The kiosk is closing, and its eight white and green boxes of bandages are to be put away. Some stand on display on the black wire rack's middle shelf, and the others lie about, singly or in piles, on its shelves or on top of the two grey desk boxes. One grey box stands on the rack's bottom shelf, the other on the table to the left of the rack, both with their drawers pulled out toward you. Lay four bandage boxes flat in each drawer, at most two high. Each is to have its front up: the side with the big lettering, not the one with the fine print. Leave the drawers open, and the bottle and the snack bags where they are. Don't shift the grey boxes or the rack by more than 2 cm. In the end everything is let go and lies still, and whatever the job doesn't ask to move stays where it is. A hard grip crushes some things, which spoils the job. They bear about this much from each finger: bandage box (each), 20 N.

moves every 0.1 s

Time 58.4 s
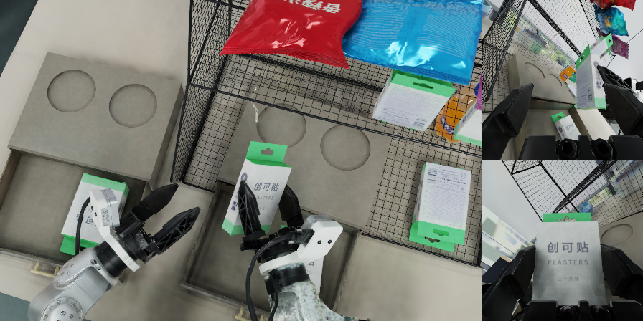C569 R507690313475501597573566518072e560689256 L481693310575493565545433441081e447712242

R493523497486500482500 L481507510507487520500
R493523496486500482500 L481506510507488520500
R494524497486501482500 L480506510507488520500
R494523496486501482500 L481506510506488520500
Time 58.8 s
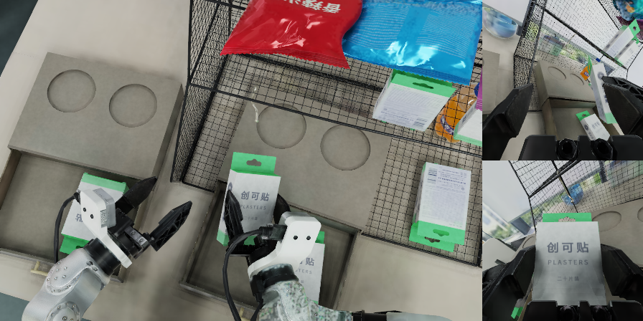C569 R503698311477521595586550510072e558685260 L476695313567505574566450444081e444711241

R495523496486501481500 L481506510506488521500
R496523495486501481500 L481506509506488521500
R496523494486501482500e488496509 L480505509507488521500
R497523494486502482500e486498508 L480505509506488519500
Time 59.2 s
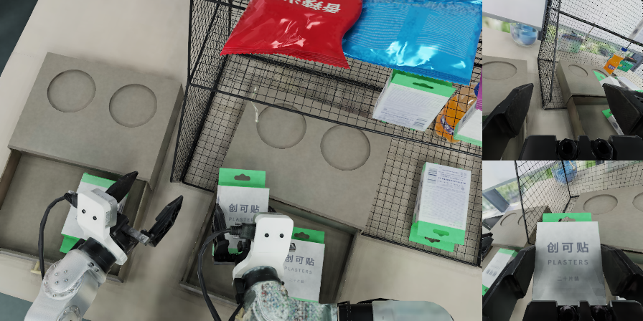C569 R500705308483541590595530504072e554682264 L471697316555514582582471450081e442709240

R498521495487503482500 L481504509506489519500
R499518494487505482500 L481504508506489518500
R501519492487507482500 L481503508506490518500
R502521491488507484500 L484502506505491515500
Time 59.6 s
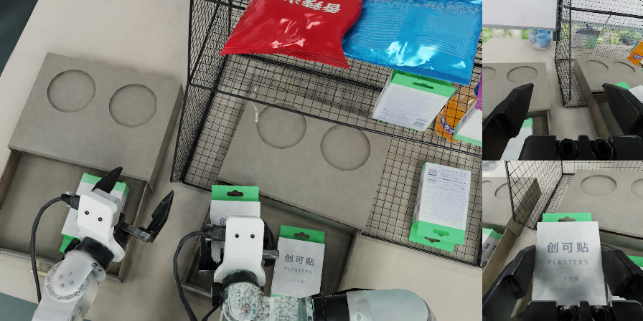C569 R498712305495556583600510499072e547682267 L466699318544519588590491457081e440708239

R503522491490508487500 L486501505504493512500
R505522494492506492500e490514497 L490500503502495507500e492494497
R505521497493504497500e497516494 L492499502501496504500e493495498
R505513500496503499500 L494499501501497502500
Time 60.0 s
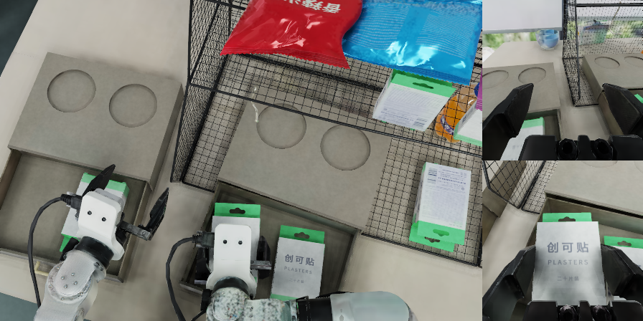C569 R499720301505565576600499494072e543685266 L464699319539520590592499461081e438707238

R503508503498502500500 L494500501
R502510502497502501500 L494499501
R502510501497502501500 L494499501
R502510501497502500500e500512494 L494500501
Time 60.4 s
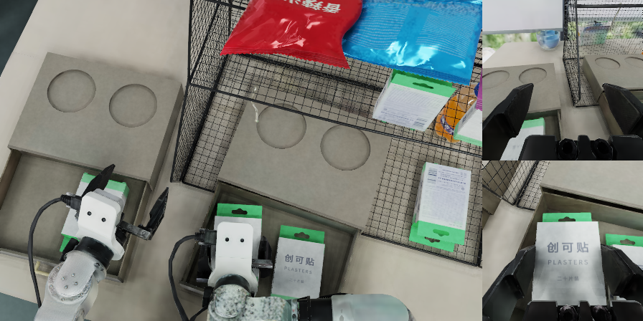C569 R499723301505567574600499494072e543687266 L464699319538520590592499462081e438707238

R502510501e500513493 L495500501
R502508503499502501500 L497500501
R502502504
R502504502
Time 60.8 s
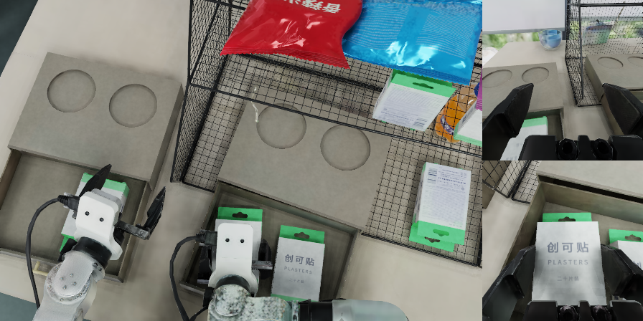C569 R499726301505568573600499494072e543690264 L463699319537520591593500463081e438707238

R501506502499501500500 Le495496499
R502508502 Le494496499
R502506501e499509494
R502504500e500509495 L502500499
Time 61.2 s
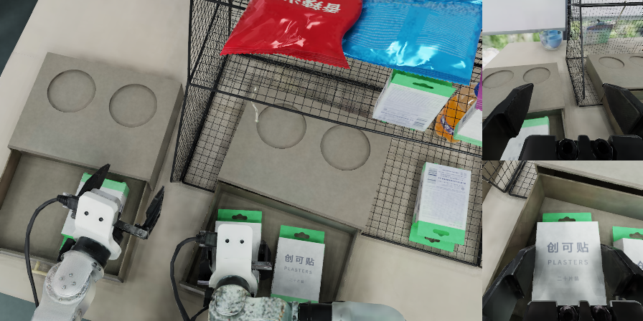C569 R499728301505569572600499494072e543691263 L463699319536520591593501463081e437706237

R502500502
R502499503
R502500502
R502500502
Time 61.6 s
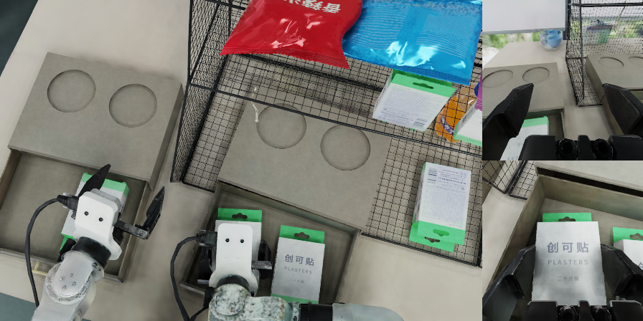C569 R499728302505569572600499494072e543692263 L463699319536520591593500463081e437706237

hold
hold
hold
hold
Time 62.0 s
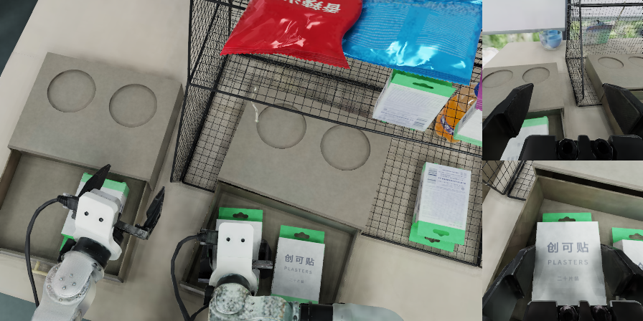C569 R500728302506569572600499493072e543692262 L463699319536520591593500463081e437706237

R500500500500501500514
R500500500500500501511
R500500500500500501507
hold
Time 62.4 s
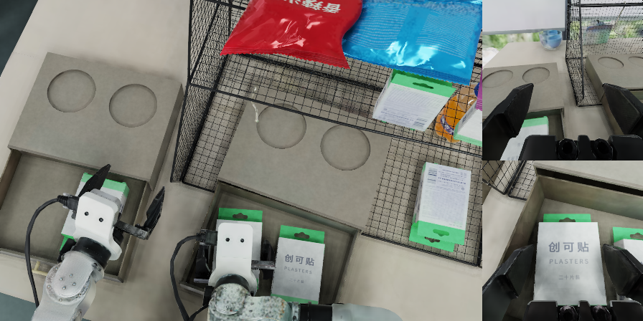C569 R499728302505569572600500493081e543692263 L463699319536520591593500463081e436706237

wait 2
R500499500
R500498501
R500488505
R501478510
R506470516503499500500
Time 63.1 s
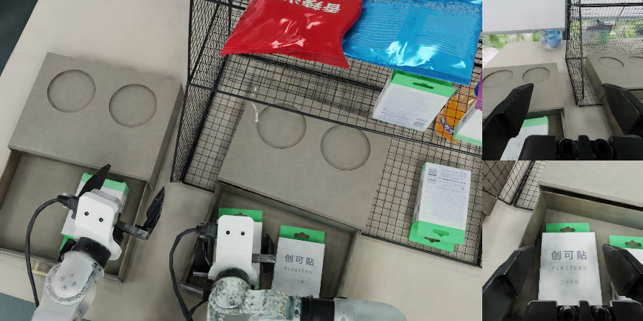C569 R499723304505568573600500493081e544690264 L463699319536520591593500463081e436706237

R512468520507498501500e512490502
R523468521514499501500e522496495
R530467520519499501500
R534469516521501499500
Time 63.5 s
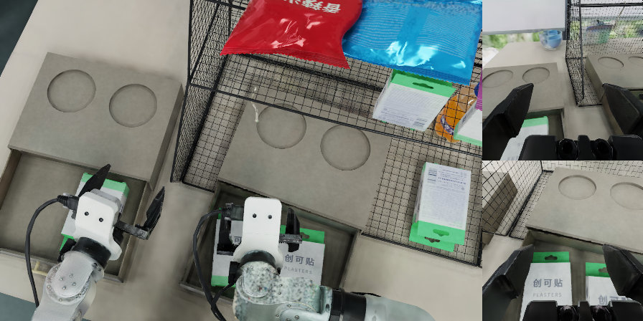C569 R509713312505556583600502492081e552687262 L463699319536520591593500463081e436706237

R531471511520501499500
R522478507516501500500
R525479506516502499500
R528478506517502498500
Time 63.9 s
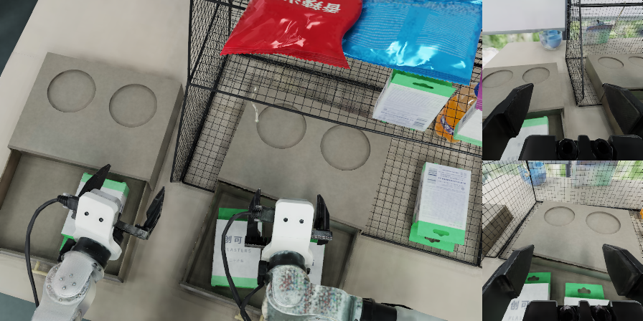C569 R518706314507540591600503491081e559686259 L463699319536520591593500463081e436706237

R528480505515503498500
R526480504515502498500
R529479503516503498500
R529480503515504497500
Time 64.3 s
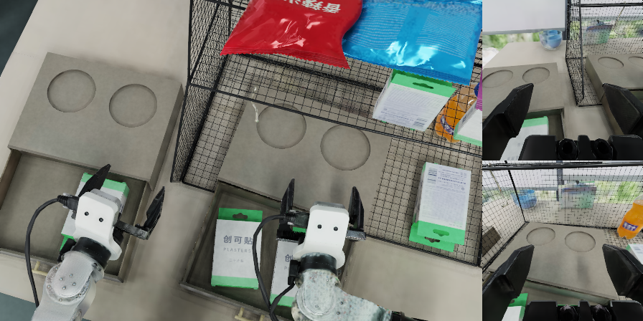C569 R531699316513521597599501486081e567685252 L463699319536520591593500463081e436706237

R527478503516503497500
R531477503517503497500
R531479502515504497500
R531478502515504497500
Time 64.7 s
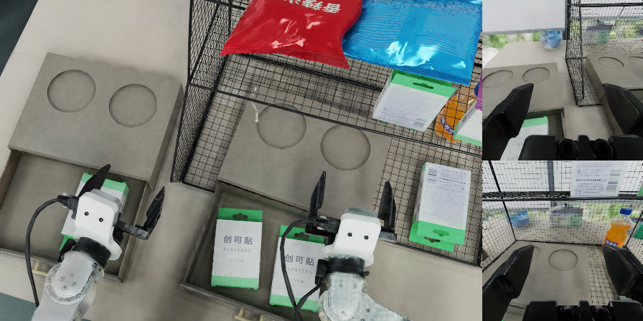C569 R541693317517503598599501483081e571684246 L463699319536520591593500463081e436706237

R534477502516504496500
R534479502515505496500
R534478502516504496500
R536477501516504496500
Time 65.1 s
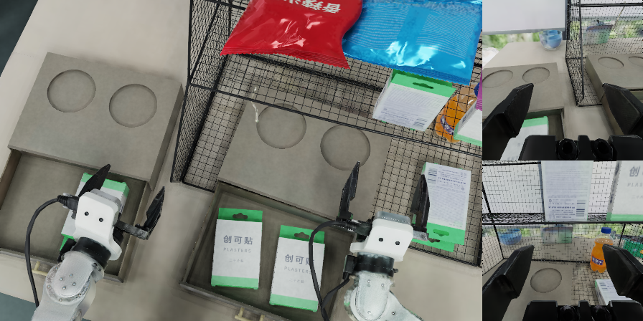C569 R552687318521485597598501479081e574683242 L463699319536520591593500463081e436706237

R537477501515505496500
R536477501515505496500
R538477501515505495500
R538479500514505495500
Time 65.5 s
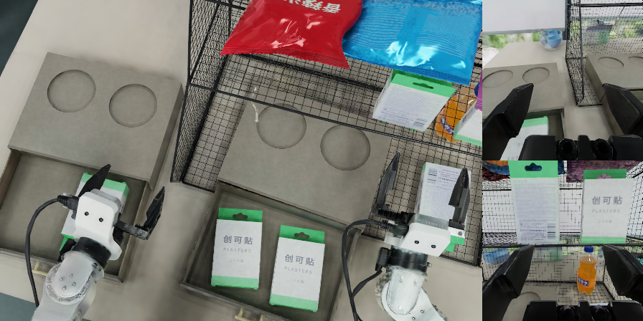C569 R564680318524468592597500475081e575682239 L463699319536520591593500463081e436706237

R528484500510504497500
R524487499508504497500
R522488499507504497500
R521489500507504498500
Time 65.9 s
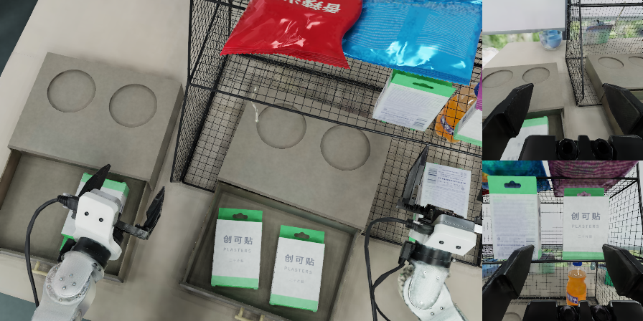C569 R571675319526458587596500471081e575683239 L463699319536520591593500463081e436706237

R518490500506503498500
R516492499505503499500
R515493499504503499500
R514494499504503499500
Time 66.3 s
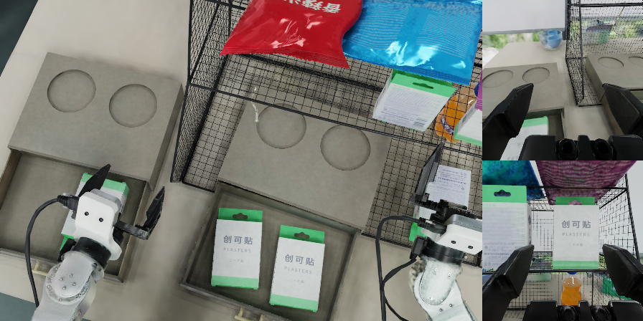C569 R575673319526453584595500470081e574683240 L463699319536520591593500463081e436706237

R514495500503503499500
R513494499503503499500
R512495499503503500500
R510496499502502500500
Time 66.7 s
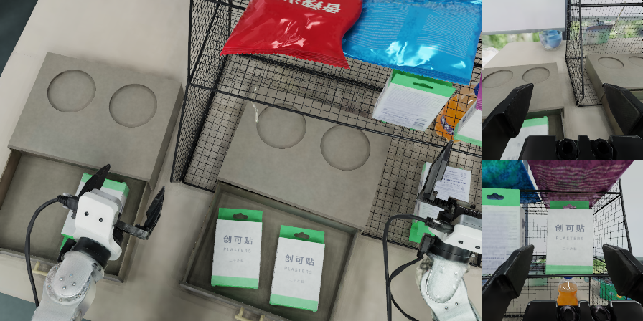C569 R577672319527450582595499469081e574684240 L463699319536520591593500463081e436706237

R508497500
R507498500
R507498499
R506497499
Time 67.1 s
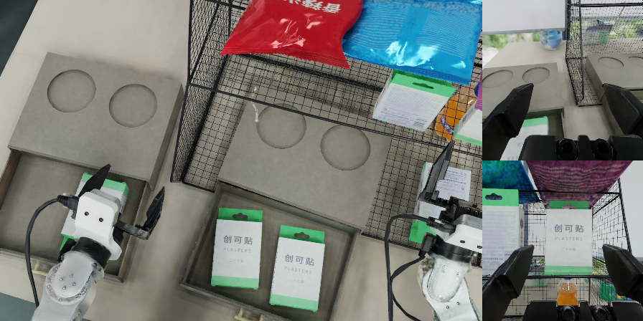C569 R578672319526450582595499469081e574684240 L463699319536520591593500463081e436706237

R506498499
R505498500
R503498500
R502498500
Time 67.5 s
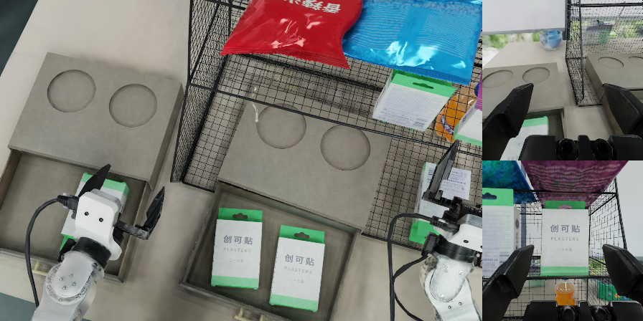C569 R579672319528450582595500468081e574684240 L463699319536520591593500463081e436706237

hold
hold
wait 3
R500498504495500502500
R501496507490500504500
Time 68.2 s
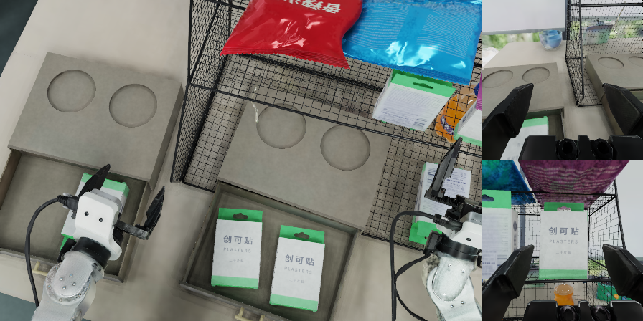C569 R580670319528452583594500467081e575683240 L463699319536520591593500463081e436706237

R501494511491500504500
R501496514495499503500
R503495515
R505492514
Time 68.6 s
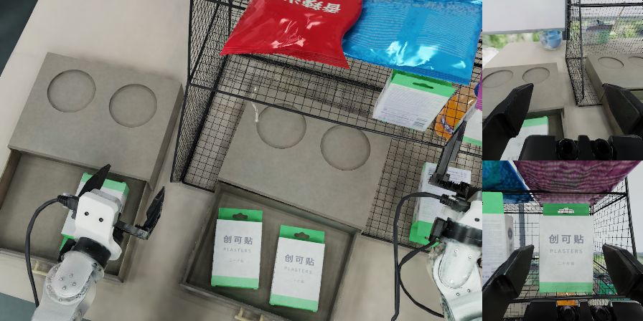C569 R580667323529457585595500468081e575679241 L463699319536520591593500463081e436706237

R506490513
R505491513
R504496509
R502500504
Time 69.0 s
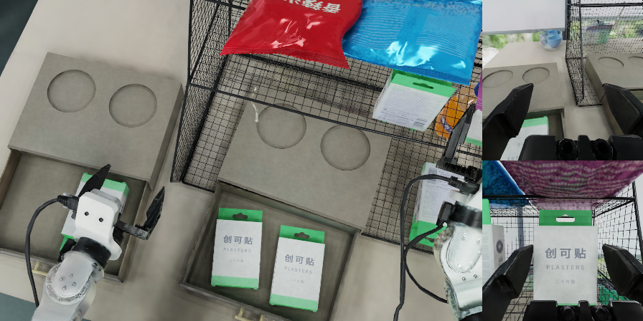C569 R582664327530457585595500467081e574678244 L463699319536520591593500463081e436706237

R500501502499500500495
R499501501499500500495
R499501501500500500490
R499500501500500500490
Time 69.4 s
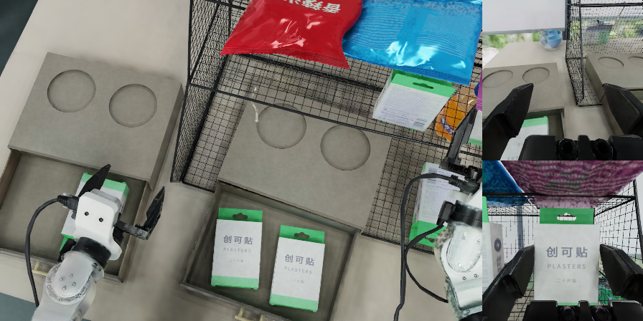C569 R582664327530458586594500467073e574678244 L463699319536520591593500463081e436706237

R499500501500500500490
R499500500500500500490
R499500500500500500495
R499500500500500500495
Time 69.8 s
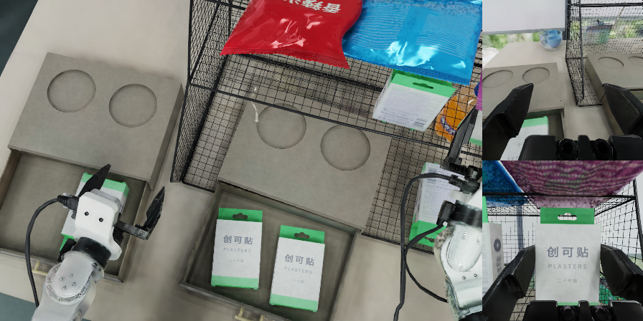C569 R582664327530458586594500467071e574678244 L463699319536520591593500463081e436706237

R499500500500500500495
R499500500500499500505
hold
hold
hold
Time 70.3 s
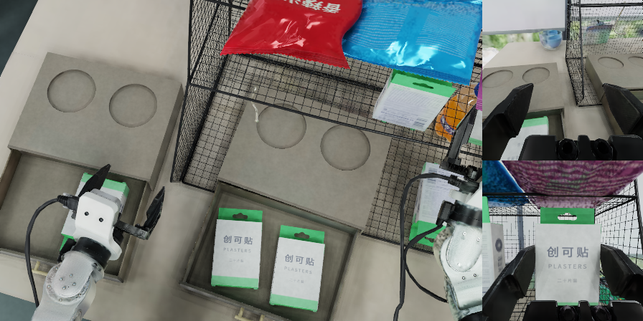C569 R582664328529458586595500468071e574678244 L463699319536520591593500463081e436706237

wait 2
R498498493
R496496487
R493498480
R489501478
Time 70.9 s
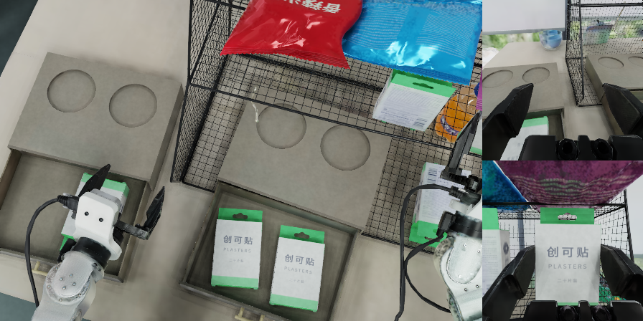C569 R581663323530458586595501467071e576676240 L463699319536520591593500463081e436706237

R485505479497499501500
R482506480496498501500
R476512481492497502500
R472518481488496503500
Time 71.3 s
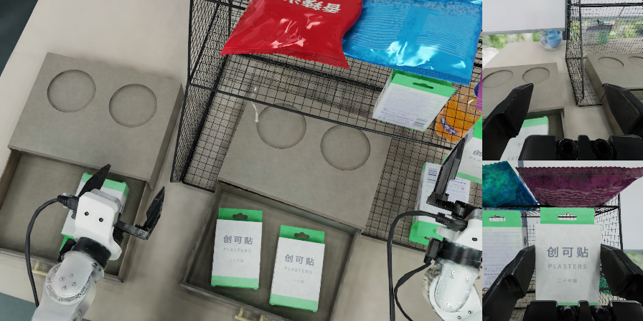C569 R575664315529463588595500469071e579673234 L463699319536520591593500463081e436706237

R467523483485495505500
R466527485483495506500
R471527488484496505500
R473529489483496504500
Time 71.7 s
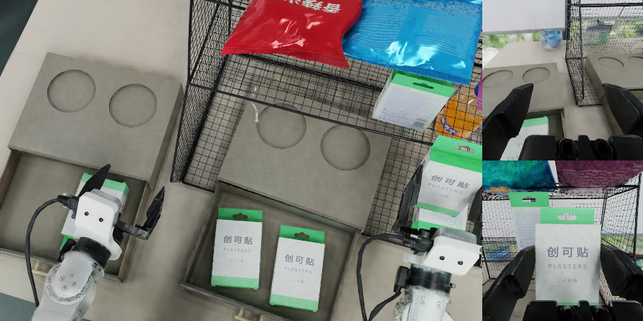C569 R564671310525480595597501475071e579670231 L463699319536520591593500463081e436706237

R471530489482496505500
R475526491485496504500
R474526491485495504500
R472529491483495504500
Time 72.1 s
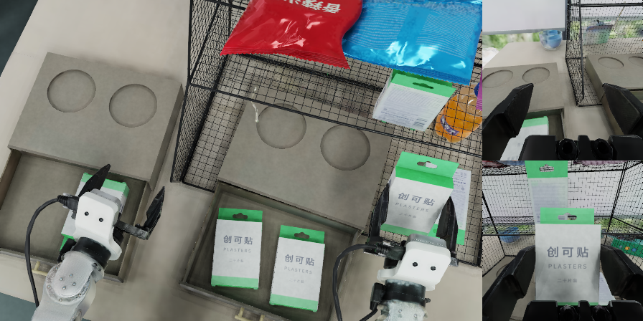C569 R555679306520498598598502480071e579670232 L463699319536520591593500463081e436706237

R474525492484496504500
R474527491483496503500
R473531490482495503500
R476528491484495503500
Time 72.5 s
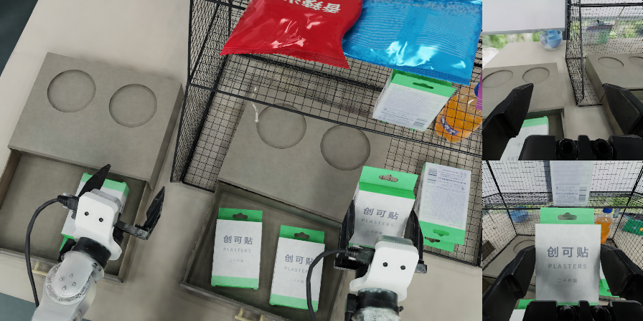C569 R546686304515515598599503484071e578672236 L463699319536520591593500463081e436706237

R476528491484496502500
R474529489482496502500
R477526490484496502500
R478528489483496501500
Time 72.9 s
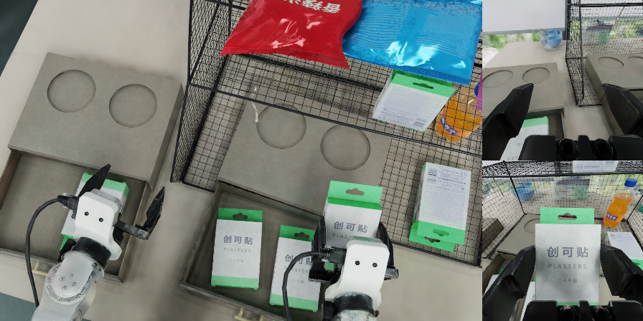C569 R537695301509534593599504489071e576675242 L463699319536520591593500463081e436706237

R475530488482496501500
R477527489484496501500
R480528488483499499500
R478530487480500498500
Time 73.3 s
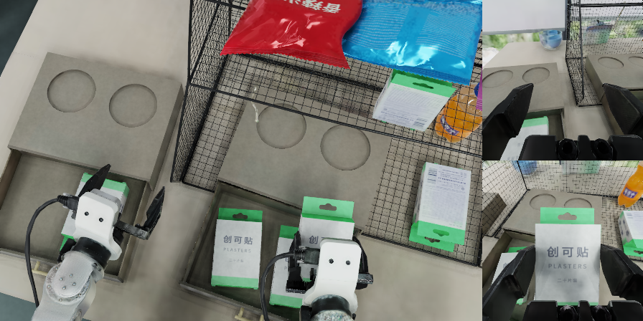C569 R530702298506549587600504491071e573678248 L463699319536520591593500463081e436706237

R480525489483500498500
R492526491487501497500
R497528492490501498500
R498522494493500499500
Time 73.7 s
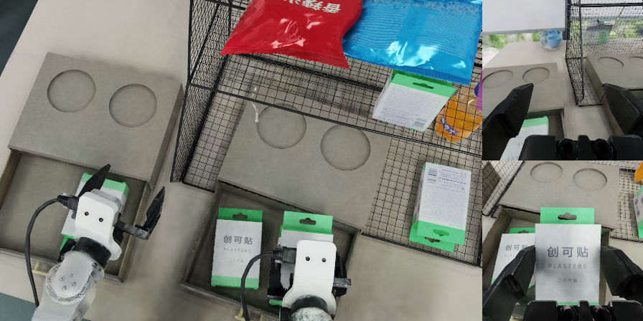C569 R524711294506564577600501491071e567682253 L463699319536520591593500463081e436706237

R499520495494500499500
R499520495494500500500
R499518495495500500500
R499515498496499500500e499501501
